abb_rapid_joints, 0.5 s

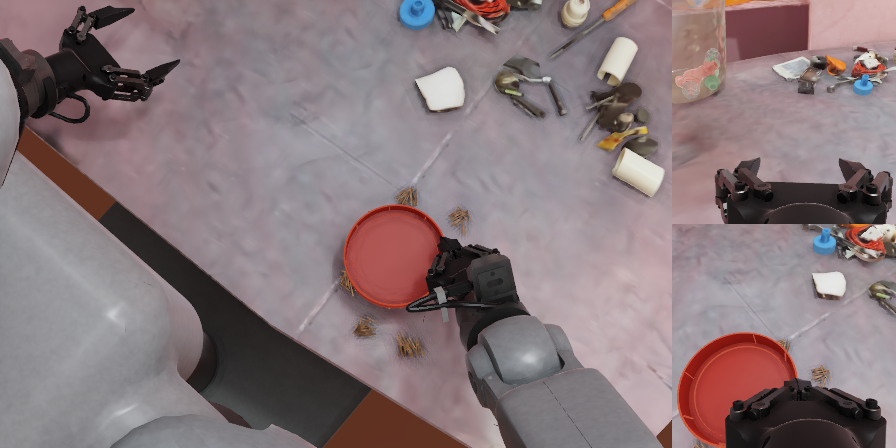R joints 40 23 -132 110 63 2 0, 345 -221 65, 30 47 -83, 85 -52 1, 1. L joints 111 -75 -31 -124 -7 18 -1, 298 214 109, 82 -11 -57, -14 -99 -1, 89. Camera 104 -256 1250, 14 12 -98, 66 -75 0
T_ROB_R: MoveAbsJ [39.7,23.3,-131.6,110.3,62.7,2.0,0.0], vmax, fine, tool0;
T_ROB_R: g_MoveTo 1.4;
T_ROB_L: MoveAbsJ [111.3,-74.7,-30.7,-124.0,-7.5,17.9,-1.2], vmax, fine, tool0;
T_ROB_L: g_MoveTo 89.4;

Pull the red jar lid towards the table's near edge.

T_ROB_R: MoveAbsJ [23.4,40.4,-118.6,119.8,74.5,-1.1,25.1], vmax, fine, tool0;
T_ROB_R: g_MoveTo 0.0;
